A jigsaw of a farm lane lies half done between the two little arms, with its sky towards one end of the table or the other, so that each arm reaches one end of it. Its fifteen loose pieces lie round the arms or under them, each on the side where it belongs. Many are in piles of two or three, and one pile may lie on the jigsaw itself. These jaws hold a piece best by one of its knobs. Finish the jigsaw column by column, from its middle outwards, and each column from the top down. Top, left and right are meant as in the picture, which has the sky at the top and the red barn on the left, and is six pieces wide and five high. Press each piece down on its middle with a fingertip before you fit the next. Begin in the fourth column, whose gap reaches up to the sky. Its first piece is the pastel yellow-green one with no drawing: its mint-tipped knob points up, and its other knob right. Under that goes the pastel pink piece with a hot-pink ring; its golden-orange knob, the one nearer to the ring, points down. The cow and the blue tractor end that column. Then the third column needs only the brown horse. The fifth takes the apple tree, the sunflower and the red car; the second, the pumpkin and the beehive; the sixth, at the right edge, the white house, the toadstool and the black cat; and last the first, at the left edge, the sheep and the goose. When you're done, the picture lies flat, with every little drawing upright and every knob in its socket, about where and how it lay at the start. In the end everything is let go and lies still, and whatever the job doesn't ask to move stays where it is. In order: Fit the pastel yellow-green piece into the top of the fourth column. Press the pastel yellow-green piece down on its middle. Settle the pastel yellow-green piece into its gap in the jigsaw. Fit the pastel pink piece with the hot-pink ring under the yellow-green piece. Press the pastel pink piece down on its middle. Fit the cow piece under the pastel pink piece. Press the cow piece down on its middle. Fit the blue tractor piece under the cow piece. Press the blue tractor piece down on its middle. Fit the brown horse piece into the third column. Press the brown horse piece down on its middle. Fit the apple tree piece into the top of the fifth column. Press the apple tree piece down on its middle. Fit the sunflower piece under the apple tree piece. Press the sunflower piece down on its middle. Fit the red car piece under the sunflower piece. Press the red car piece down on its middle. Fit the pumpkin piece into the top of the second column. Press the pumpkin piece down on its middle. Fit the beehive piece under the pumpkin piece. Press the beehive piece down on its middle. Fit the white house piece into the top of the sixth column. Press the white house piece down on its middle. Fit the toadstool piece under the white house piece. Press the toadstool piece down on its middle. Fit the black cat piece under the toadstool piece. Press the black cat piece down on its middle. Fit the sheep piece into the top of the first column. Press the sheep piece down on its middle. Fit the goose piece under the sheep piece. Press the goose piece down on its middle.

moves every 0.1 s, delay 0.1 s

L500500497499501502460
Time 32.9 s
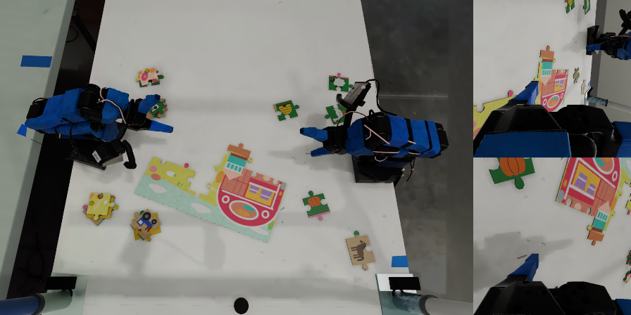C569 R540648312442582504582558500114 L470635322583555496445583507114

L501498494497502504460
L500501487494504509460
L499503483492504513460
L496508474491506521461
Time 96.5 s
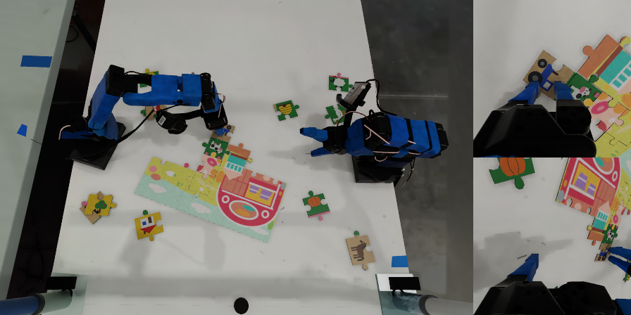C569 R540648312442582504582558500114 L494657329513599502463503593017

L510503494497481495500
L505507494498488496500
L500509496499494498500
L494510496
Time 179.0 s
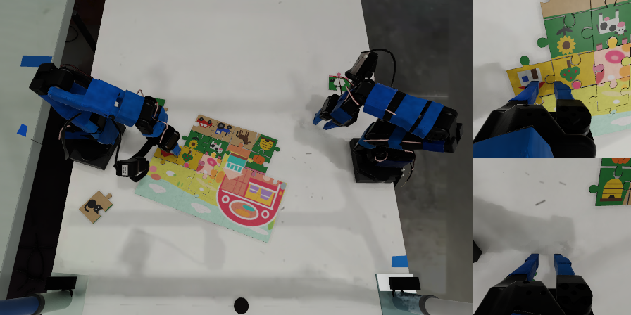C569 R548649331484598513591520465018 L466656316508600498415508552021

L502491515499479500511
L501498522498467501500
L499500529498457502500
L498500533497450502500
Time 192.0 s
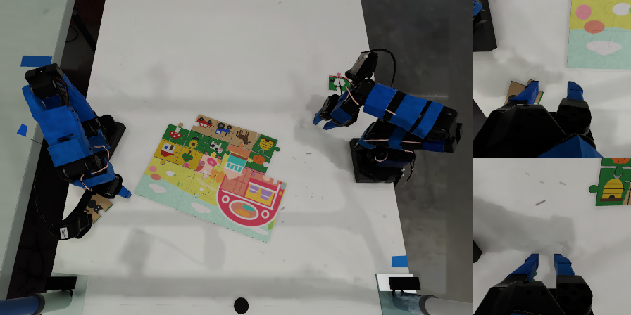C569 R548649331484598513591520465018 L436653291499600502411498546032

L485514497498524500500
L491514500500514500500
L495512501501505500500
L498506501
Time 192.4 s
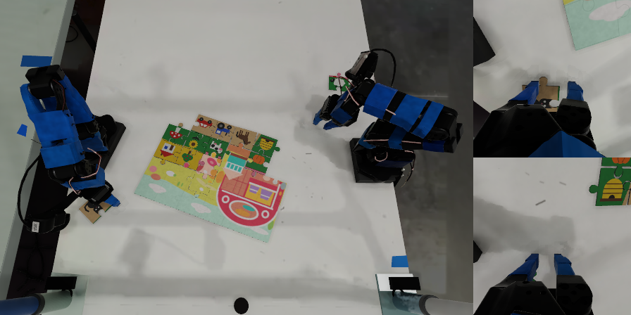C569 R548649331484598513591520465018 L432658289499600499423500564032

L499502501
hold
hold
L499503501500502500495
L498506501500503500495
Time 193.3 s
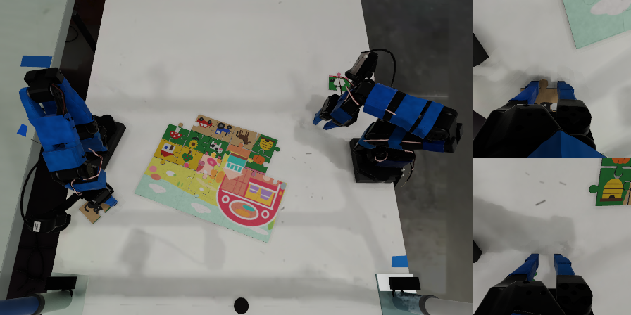C569 R548649331484598513591520465018 L432660288500600496425503566018

L499502504502501500491
L499502504502501500492
L499502503502501500494
L499502503502500500495
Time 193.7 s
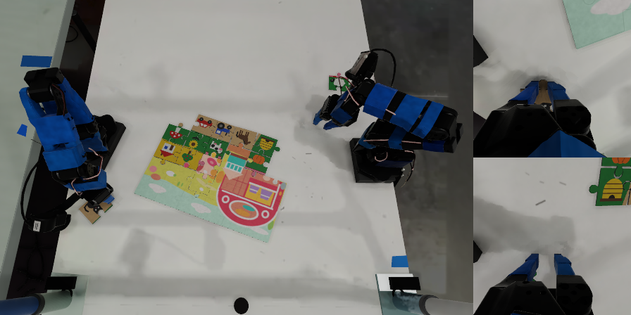C569 R548649331484598513591520465018 L432660289500600496425502566010

L499502503502500500495
L499501502501501500505
L500501502
L500501502
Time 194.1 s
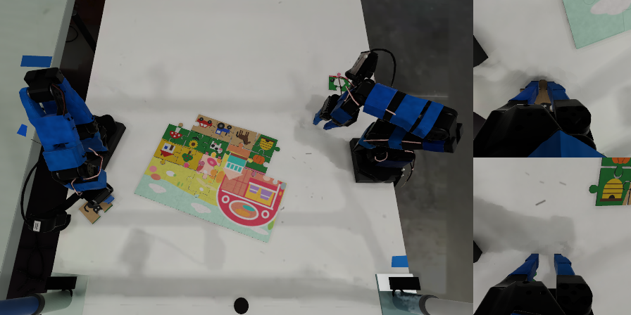C569 R548649331484598513591520465018 L432660289500600496425502566010

hold
L500501502
L501493499501499500509
L503485498
L513478494499504500500
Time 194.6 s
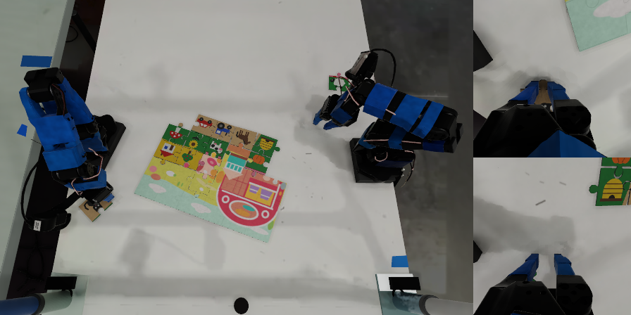C569 R548649331484598513591520465018 L431660292498600505425496567010

L523474488494510499500
L535482493494514499500
L543492498495517498500
L545496507497518499500
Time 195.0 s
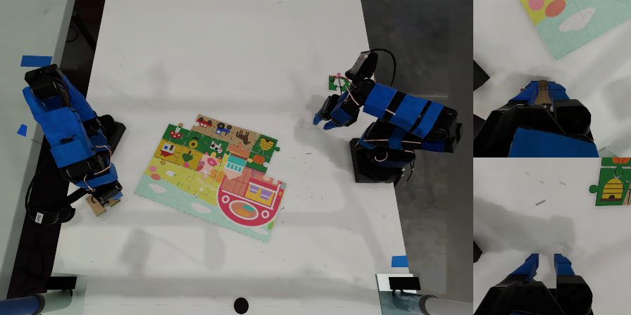C569 R548649331484598513591520465018 L443654291498600502444497583010

L545496512497519498500
L544495519497519498500
L543495524497519498500
L541495530497520497500
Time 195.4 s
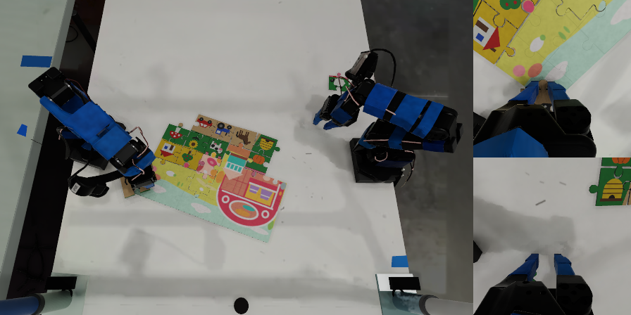C569 R548649331484598513591520465018 L457654297497600502469497595010

L538495535498521497500
L534496540498521497500
L531495544499521497500
L525495545499520497500
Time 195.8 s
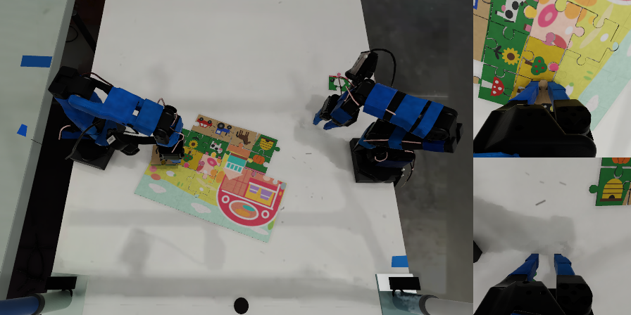C569 R548649331484598513591520465018 L472654314497600501508499600010

L521495545499519496500
L515496540500516496500
L511497535500513496500
L505502523500505497500
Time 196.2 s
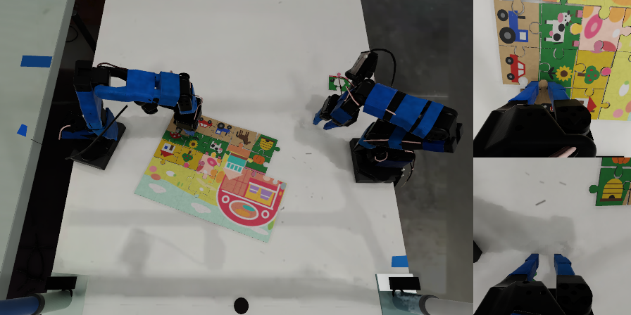C569 R548649331484598513591520465018 L477655329497600500535501594010

L502505515501499497500
L501506510501497496500
L501506508501497497500
L502502505501498498500
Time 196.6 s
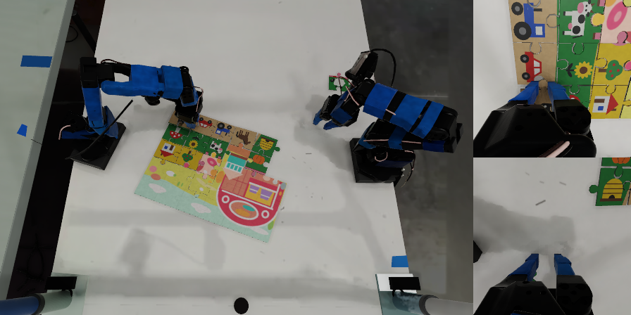C569 R548649331484598513591520465018 L476659333498600500534501594010

L504497504501498497500
L505496504501498496500
L505496504501498497500
L506495504501499496500
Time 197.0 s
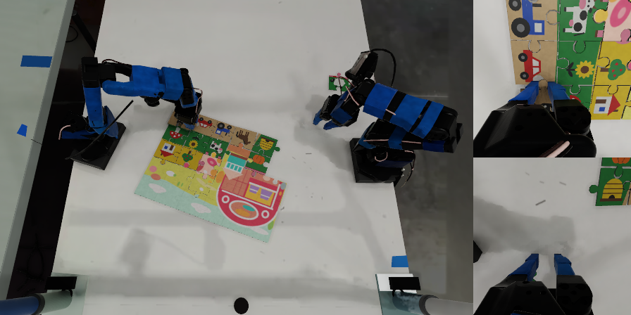C569 R548649331484598513591520465018 L475659333497600500534501594010

L506495504501499496500
L504497503
L503498502
L502498501
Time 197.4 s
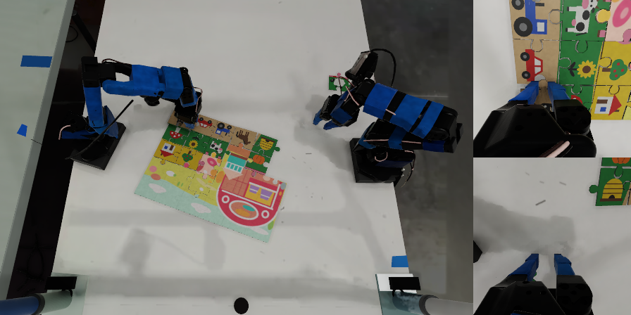C569 R548649331484598513591520465018 L476659333498600500533501594010

L502499501
L501499501
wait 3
L499501501500498500500
L498503502500497500500
L498504501
L499505500
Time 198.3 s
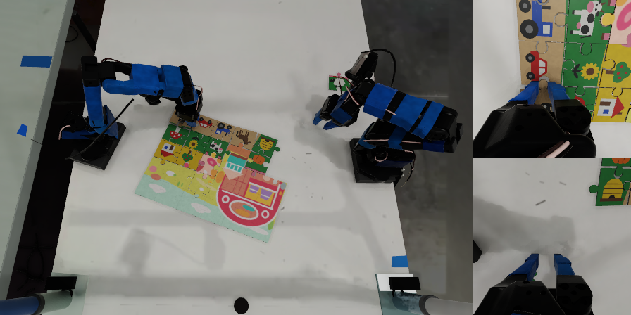C569 R548649331484598513591520465018 L476659334500600501532499595010

L499504499
L498502499
L498501499
L498502499
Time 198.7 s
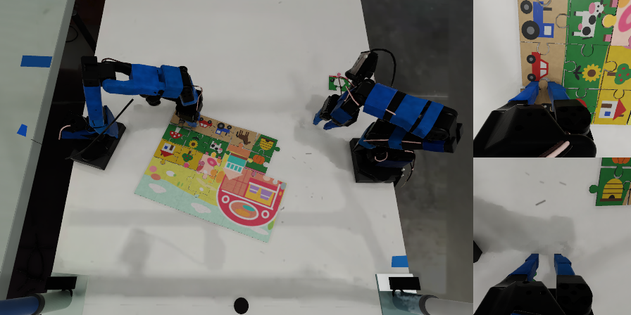C569 R548649331484598513591520465018 L476659334501600501532499595010

L498502499
L498502499
hold
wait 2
L500501500500499501514
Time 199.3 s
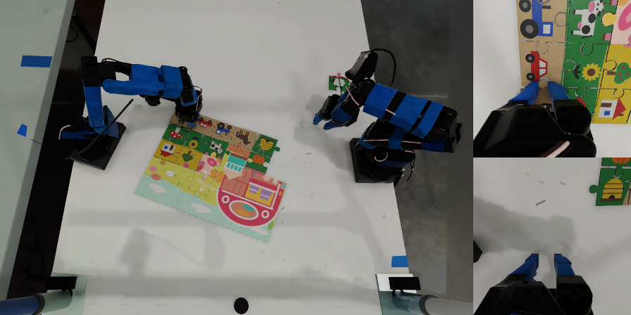C569 R548649331484598513591520465018 L476659334500600501532499595010

L500500500500500500507
hold
hold
hold
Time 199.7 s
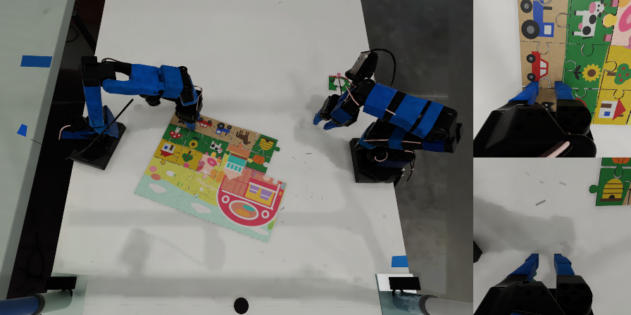C569 R548649331484598513591520465018 L476659334501600501531499595017

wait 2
L501498501
L501495502
L500493502500493499500
L499491503501487498500
L500493504501477496500
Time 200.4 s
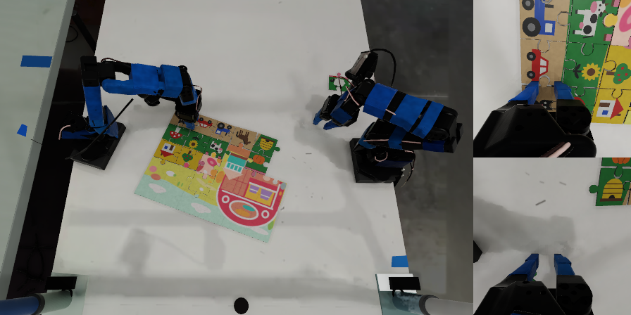C569 R548649331484598513591520465018 L476658335501600501524499597017

L499497504501469495500
L499498505501463492500
L497498504500459491500
L496499504499461492500
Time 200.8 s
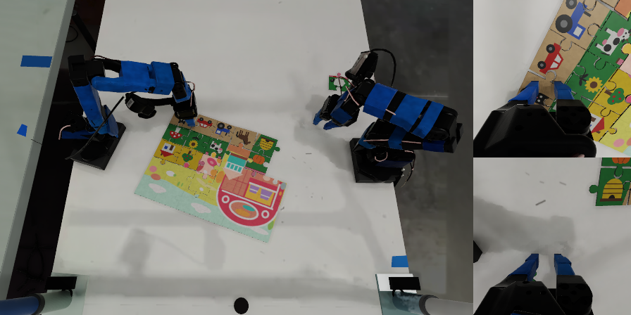C569 R548649331484598513591520465018 L475657336508600503471499596017

L497499504498465492500
L498498503498471493500
L498498502498476494500
L499502503499483495500
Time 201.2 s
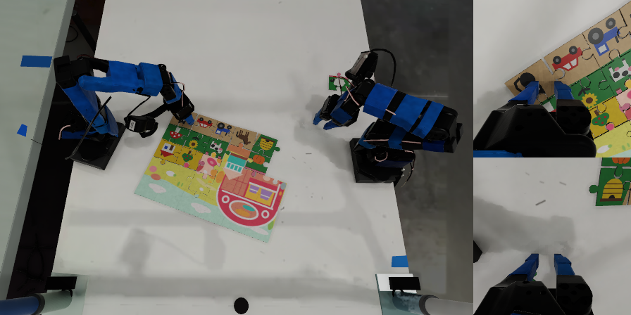C569 R548649331484598513591520465018 L473657337515599505433506574017

L500505502499489496500
L496507500500494498500
L494508498
L495506499
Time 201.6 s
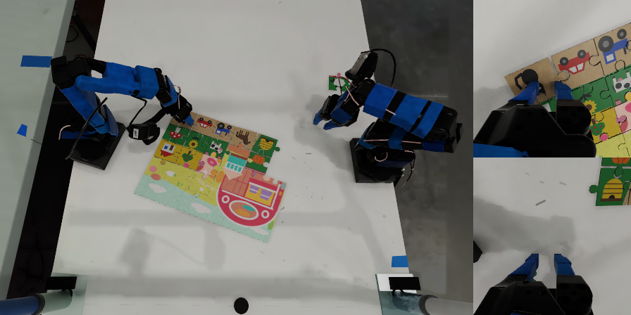C569 R548649331484598513591520465018 L473659338519598507427510568017

L495505499
L495505499
L496504499
L502492502
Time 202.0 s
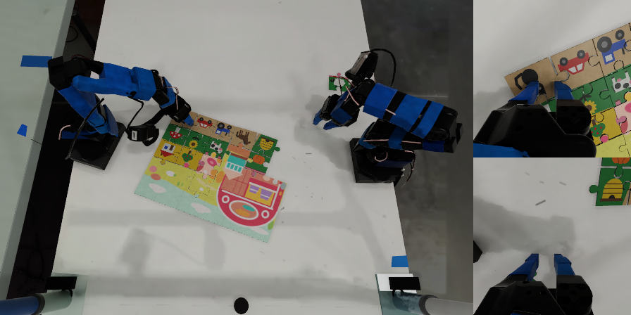C569 R548649331484598513591520465018 L473659338522597507428511568017

L508481504
L508485504
L505493503
L501498501
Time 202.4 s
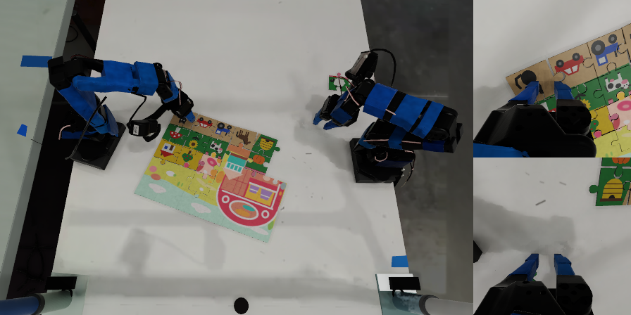C569 R548649331484598513591520465018 L474656338518598506427509568017

hold
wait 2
R499500508499506500515 L500494501
R498500515498512499515 L501489501
R501503528497523499511 L498485497499492498500
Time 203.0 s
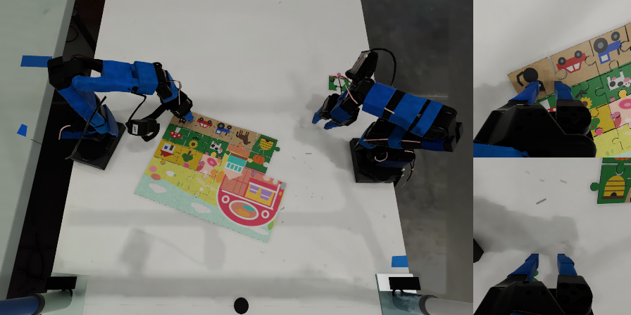C569 R549649333487598511590517459029 L473654338516599506427508568017

R505505537497532499500 L493485494497484497500
R517507548495541498500 L488490493495476498500
R526508557494548498500 L484495494494470498500
R535505554495548499500 L483498493493466498500
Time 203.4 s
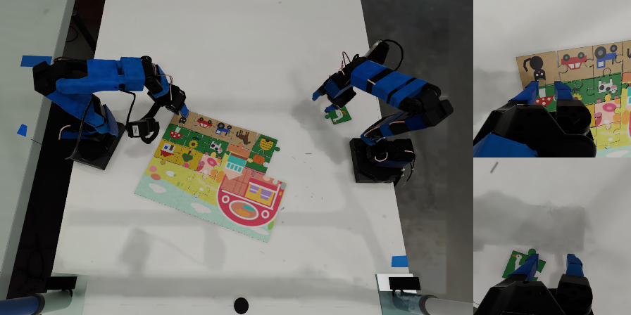C569 R556652351497600507552508415032 L469649337519598506408516535017

R540501547496544500500 L482500492493464498500
R539500535496536500500 L483500493493468498500
R534500526496528500500 L484500493494471498500
R524503516497518500500 L487500494495475498500
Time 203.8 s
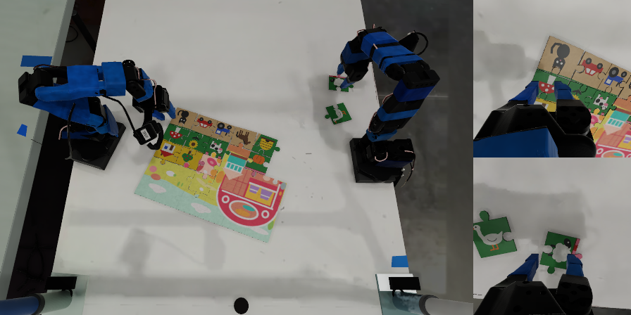C569 R572653367500600503502503400032 L462649335519598505403520483017

R516506510499512500500 L488501494495479499500
R510509503499508500500 L491500495496483499500
R509510499500506500500 L493501496497487499500
R506510499501504500500 L495500497498492499500
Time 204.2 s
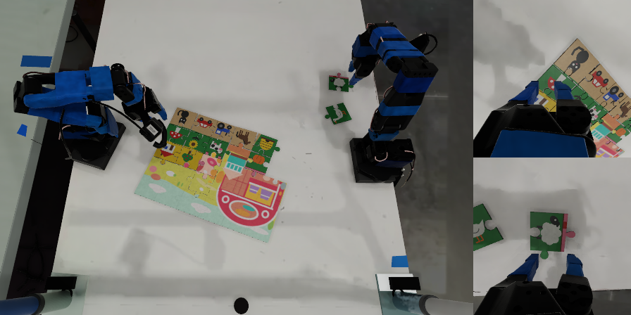C569 R577656369501600501490501401032 L458649334519598505413520455017

R505511497499503500500 L496500497499495500500
R503506499 L499500498
R502503500
hold
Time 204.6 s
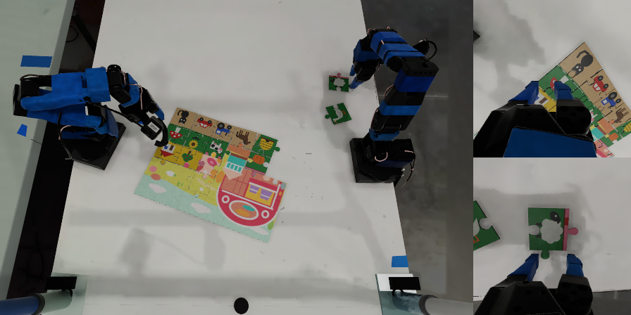C569 R578658368501600500488500401032 L457649333519598505415519450017

hold
hold
hold
hold
hold
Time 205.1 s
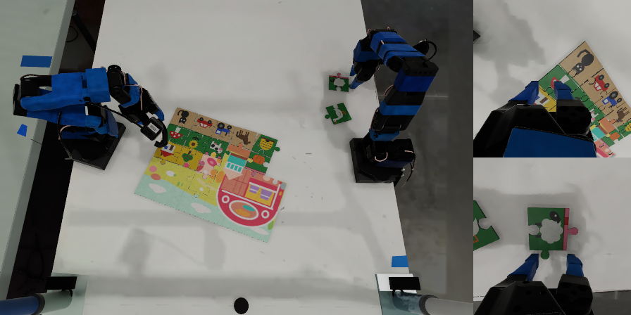C569 R578658368501600500488500401032 L457649333519598505415519451017

hold
R500502500500501500495
R501505499500502500495
R501507498500502500489
R500507497500501500489
